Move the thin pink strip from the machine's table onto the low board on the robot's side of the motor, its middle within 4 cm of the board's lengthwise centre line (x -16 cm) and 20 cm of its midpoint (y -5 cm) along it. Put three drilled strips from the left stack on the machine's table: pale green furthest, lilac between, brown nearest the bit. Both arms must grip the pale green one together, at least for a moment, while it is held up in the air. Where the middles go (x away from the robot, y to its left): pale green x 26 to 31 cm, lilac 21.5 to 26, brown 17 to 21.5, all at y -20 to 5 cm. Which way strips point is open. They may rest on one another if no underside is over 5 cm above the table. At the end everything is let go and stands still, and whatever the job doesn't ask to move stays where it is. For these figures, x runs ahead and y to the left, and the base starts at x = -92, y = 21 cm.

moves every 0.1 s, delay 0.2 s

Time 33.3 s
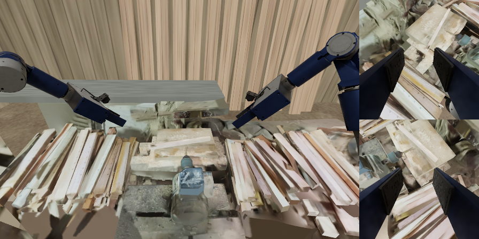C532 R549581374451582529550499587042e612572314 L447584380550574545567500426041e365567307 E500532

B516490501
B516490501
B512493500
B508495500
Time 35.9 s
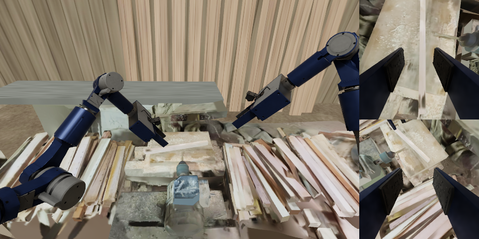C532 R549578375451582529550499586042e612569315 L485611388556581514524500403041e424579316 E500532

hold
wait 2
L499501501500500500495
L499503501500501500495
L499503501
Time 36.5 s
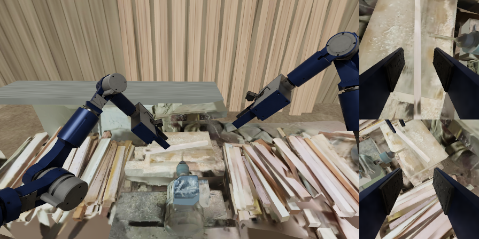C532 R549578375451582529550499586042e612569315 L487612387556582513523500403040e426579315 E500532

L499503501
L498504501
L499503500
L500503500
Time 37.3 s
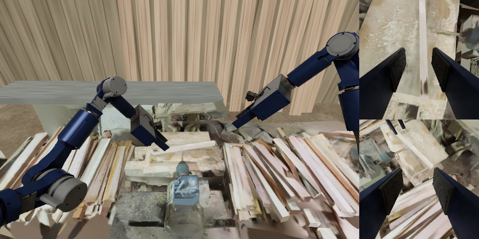C532 R549578375451582529550499586042e612569315 L486615388556582512522499402037e425580315 E500532

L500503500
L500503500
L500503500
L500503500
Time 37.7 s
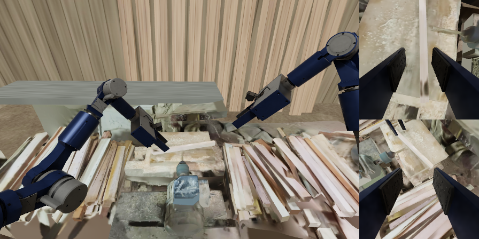C532 R549578375451582529550499586042e612569315 L486616388556582512522499402037e425581315 E500532

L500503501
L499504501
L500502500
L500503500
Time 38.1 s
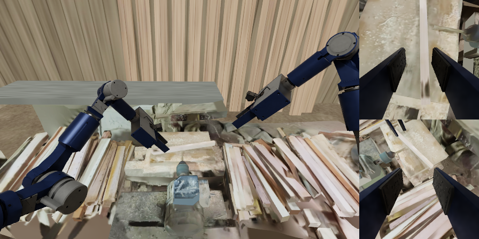C532 R549578375451582529550499586042e612569315 L486618388556582512522500402037e425581315 E500532

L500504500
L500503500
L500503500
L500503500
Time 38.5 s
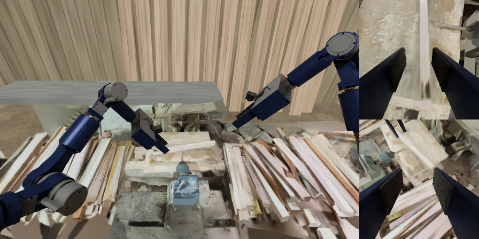C532 R549578375451582529550499586042e612569315 L486619388556582512522499402037e425582315 E500532

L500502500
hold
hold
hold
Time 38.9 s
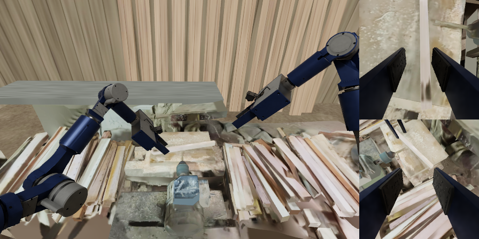C532 R549578375451582529550499586042e612569315 L486620388556582512522499402037e425582315 E500532

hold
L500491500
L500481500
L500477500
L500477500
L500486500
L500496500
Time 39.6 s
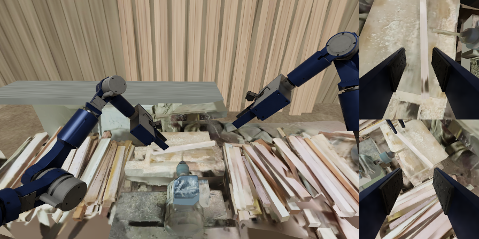C532 R549578375451582529550499586042e612569315 L485613388556582513522500402037e425579315 E500532

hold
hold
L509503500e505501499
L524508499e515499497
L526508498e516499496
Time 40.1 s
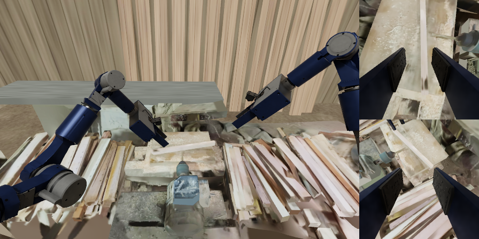C532 R549578375451582529550499586042e612569315 L486611388556582513522500402037e426577316 E500532

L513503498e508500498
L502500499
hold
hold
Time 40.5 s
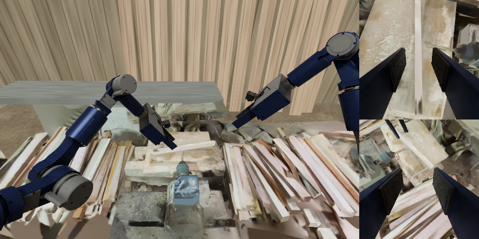C532 R549578375451582529550499586042e612569315 L494613387556582512522500402037e430576315 E500532

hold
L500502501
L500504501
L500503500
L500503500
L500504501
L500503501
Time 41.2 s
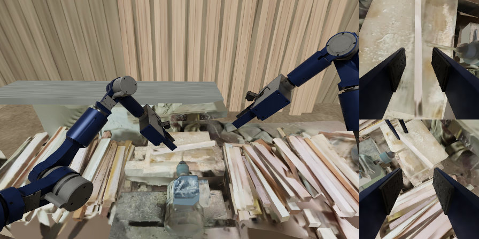C532 R549578375451582529550499586042e612569315 L494614387556582512522500402037e430577315 E500532

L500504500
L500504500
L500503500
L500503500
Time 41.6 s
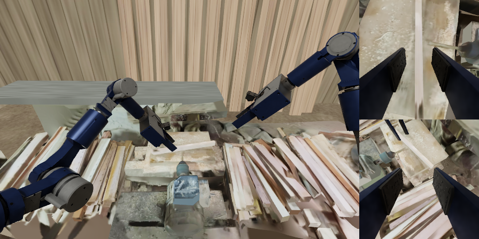C532 R549578375451582529550499586042e612569315 L494616387556582512522499402037e430578315 E500532

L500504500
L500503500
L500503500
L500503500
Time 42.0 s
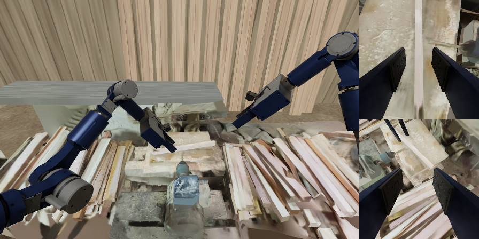C532 R549578375451582529550499586042e612569315 L494617387556582512522499402037e430579314 E500532

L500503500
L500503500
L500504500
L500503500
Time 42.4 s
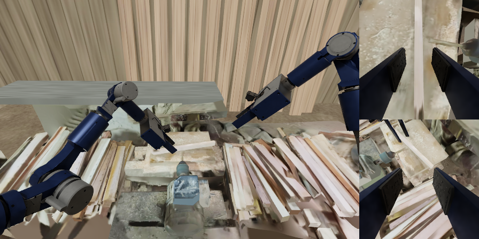C532 R549578375451582529550499586042e612569315 L494619387556582512522499402037e430579314 E500532

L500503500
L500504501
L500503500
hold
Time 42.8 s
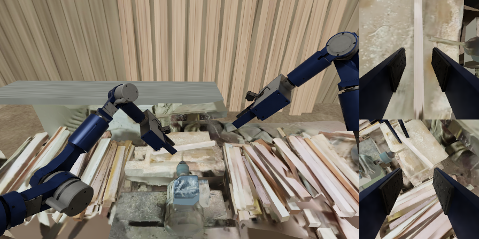C532 R549578375451582529550499586042e612569315 L494620387556582512522500402037e430580314 E500532

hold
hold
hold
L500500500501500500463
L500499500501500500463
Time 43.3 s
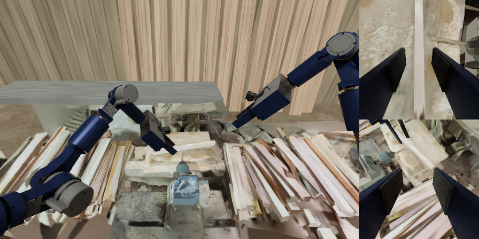C532 R549578375451582529550499586042e612569315 L494620387556582513522500402037e430581314 E500532

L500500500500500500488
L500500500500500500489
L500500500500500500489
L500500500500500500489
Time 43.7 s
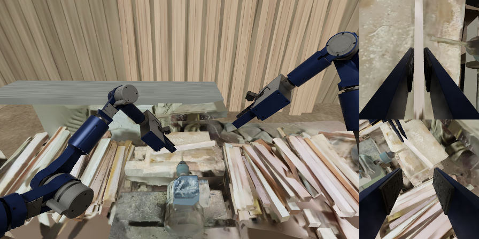C532 R549578375451582529550499586042e612569315 L494620387556582513522501402012e430581314 E500532

L499487497
L498474494
L496471479500503500490
L493472465500506500490
L491474460500506500490
L491475458500505500490
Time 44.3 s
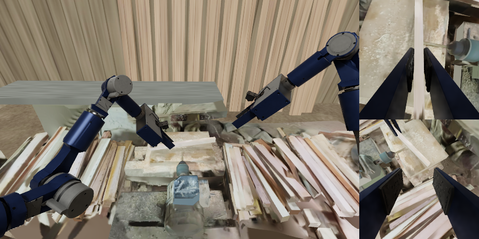C532 R549578375451582529550499586042e612569315 L492610381556582512519501402012e430582313 E500532

L491474458500505500490
L491475458500506500490
L492476461500506500490
L493479465500505500490
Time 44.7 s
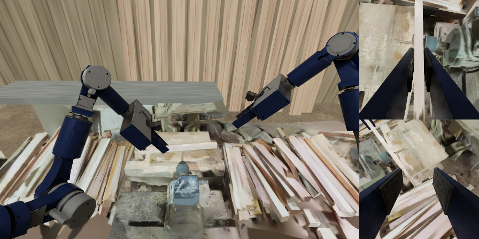C532 R549578375451582529550499586042e612569315 L487599363557582507511501401012e431587311 E500532

L496489481
L500497496
hold
hold
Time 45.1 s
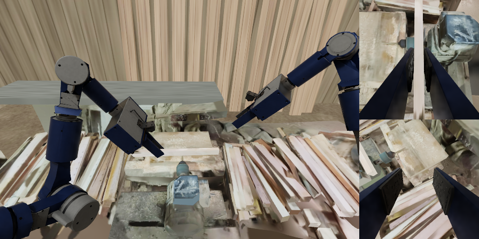C532 R549578375451582529550499586042e612569315 L485592351557582504505501400012e434587310 E500532

L500499497e500502499
L501498487499500499490e500505498
L502496474e500510496
L501497463498501498490e499513495
L499498454e499516493
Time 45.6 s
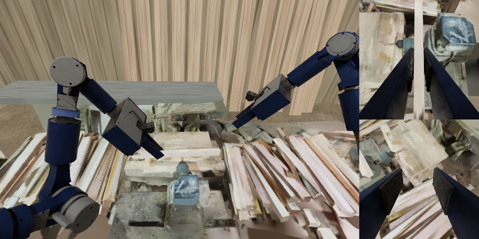C532 R549578375451582529550499586042e612569315 L485591348558582503506500400012e434589309 E500532

L496501448499502499490e500517492
L492505444499503500490e500518491
L487509445500503501490e499518490
L484512449501504501490e499517490
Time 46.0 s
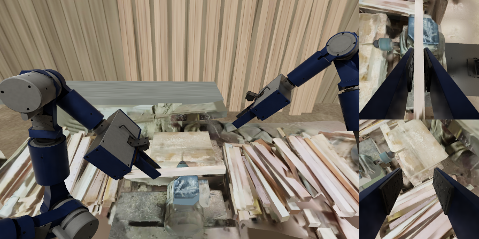C532 R549578375451582529550499586042e612569315 L484591327559580501504498400012e434595306 E500532

L484513455501503501490e500516490
L485512464502502501490e500513491
L487510474e500509493
L492507486e500506496
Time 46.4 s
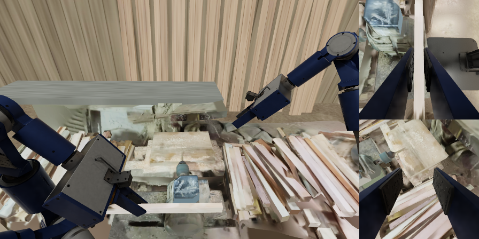C532 R549578375451582529550499586042e612569315 L477596306558581500501499400012e433602302 E500532

L497502495e500502499
hold
hold
hold
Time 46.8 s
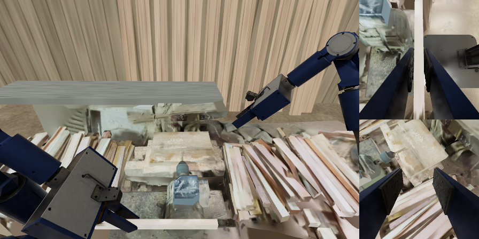C532 R549578375451582529550499586042e612569315 L474598301558582500500500400012e433605300 E500532

hold
L501504500e498504498
L503513501499500499490e492515492
L505524503497500498490e484527483
L505536505496499498490e478536474
L503545506497498499490e475540466
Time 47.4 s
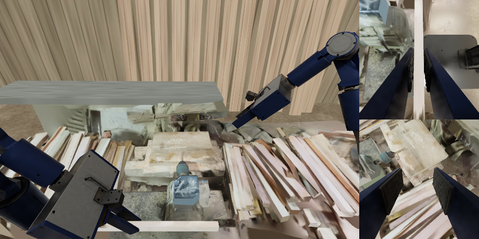C532 R549578375451582529550499586042e612569315 L475602301559581499499499400012e431609298 E500532

L500551505e473539460
L497552503501499501490e473535458
L494549501503500502490e476528459
L493539499503501503490e481519467
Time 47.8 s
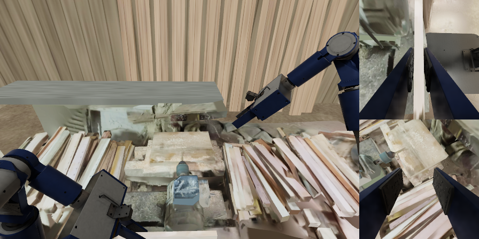C532 R549578375451582529550499586042e612569315 L476621304560580498500497400012e420624284 E500532

L495525498e489511480
L498509498e496504492
hold
hold
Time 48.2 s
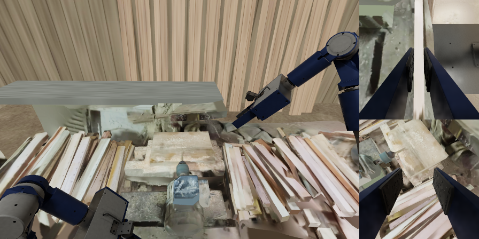C532 R549578375451582529550499586042e612569315 L474635304558582500500500400012e413632272 E500532

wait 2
L500502501
L500504500
L500502500
L500502500
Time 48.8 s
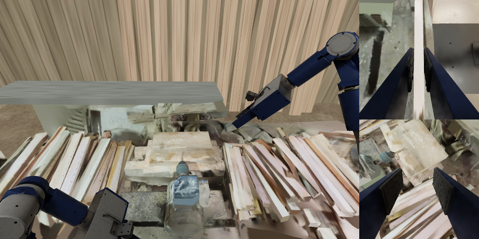C532 R549578375451582529550499586042e612569315 L474635303558582500500500400012e413632272 E500532

L501503500
L501502500
L500503500
L500504500
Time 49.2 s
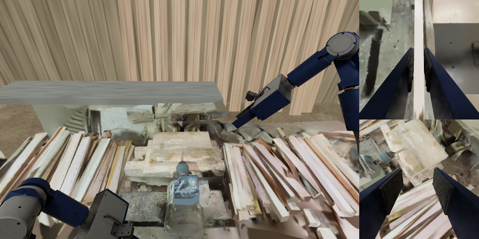C532 R549578375451582529550499586042e612569315 L474636304558582500500500400012e412633270 E500532

L500502500
L500500500
hold
L499500500
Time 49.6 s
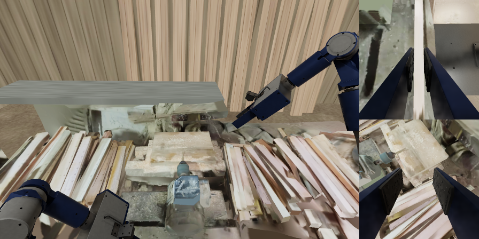C532 R549578375451582529550499586042e612569315 L475637304558581501500501400012e412633270 E500532

L499499500
hold
hold
L500500500500500500523
L500500500500500500523
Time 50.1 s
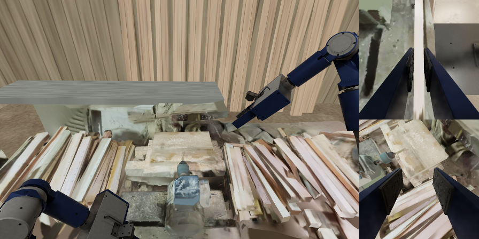C532 R549578375451582529550499586042e612569315 L475637304558581500500500400012e412633270 E500532

L500500499500500500513
hold
hold
hold
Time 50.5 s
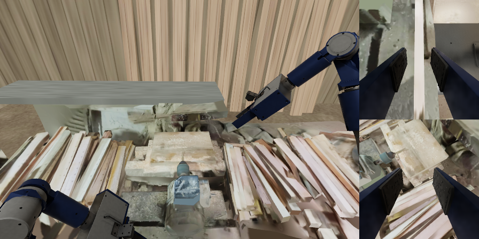C532 R549578375451582529550499586042e612569315 L475637304558581501500501400034e413633271 E500532

L499486501
L499472501
L496465509501498499500
L493463515501496499500
L487466525501490499500
L483470533501485498500
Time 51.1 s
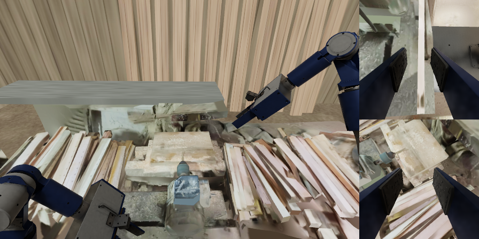C532 R549578375451582529550499586042e612569315 L473626306558581501503500400034e417628280 E500532

L480472536501484497500e488482525
L479471538502484497500e482480526
L478470538502483498500
L478470538501483498500
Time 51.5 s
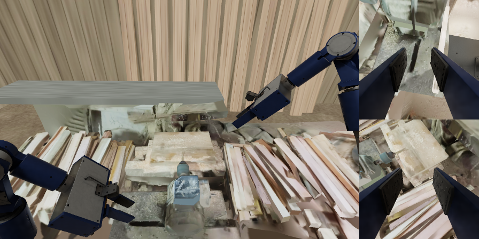C532 R549578375451582529550499586042e612569315 L465613319559579515524500403034e417619291 E500532

L478470539501484498500
L478470538502484498500e481477521
L480473535502485497500e480479518
L481476532501487498500
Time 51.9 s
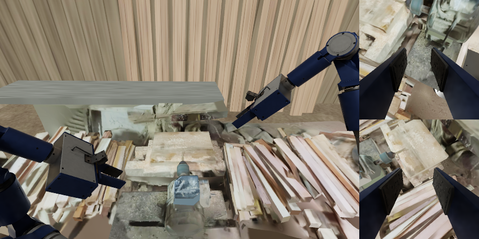C532 R549578375451582529550499586042e612569315 L456600336556577531548500412034e413610301 E500532

L490486517500492499500
L498496504
hold
hold
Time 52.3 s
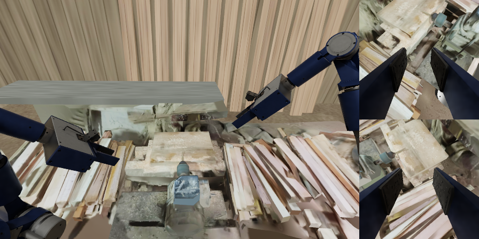C532 R549578375451582529550499586042e612569315 L450592346552575540561500421034e409604306 E500532

L500500501e500501500
L501500506500497498500e502503498
L502501511501494496500e505507495
L502503516501491494500e506511492
L501504521500488493500e508513490
L498505525501486493500e510514488
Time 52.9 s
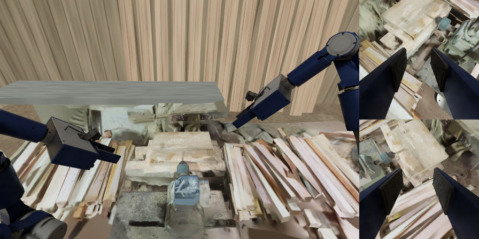C532 R549578375451582529550499586042e612569315 L450593350552573544566498425034e410606304 E500532

L494507528502484492500e511517485
L488509530502482493500e512518483
L482511530503480494500e513517482
L477512529503479495500e513518480
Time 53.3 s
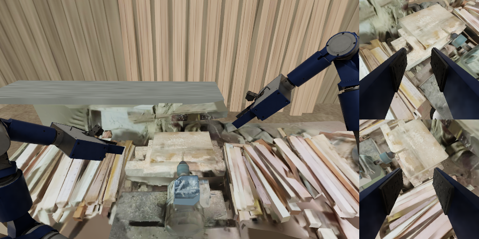C532 R549578375451582529550499586042e612569315 L449595361549566557581491442034e414612299 E500532

L470515526503479497500e513517479
L466515522504479499500e514516478
L463515517504480500500e514515477
L461515513504481502500e513513478
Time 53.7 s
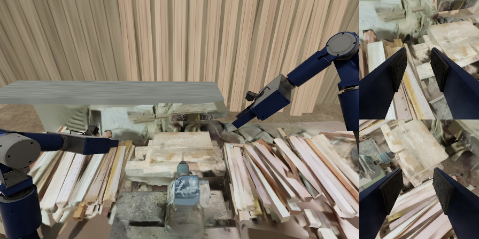C532 R549578375451582529550499586042e612569315 L437600374532559574594488470034e420619290 E500532

L461513508504482503500e512512479
L461512503503483504500e511510480
L466510500502486505500e510508482
L470507498503488505500e509506484
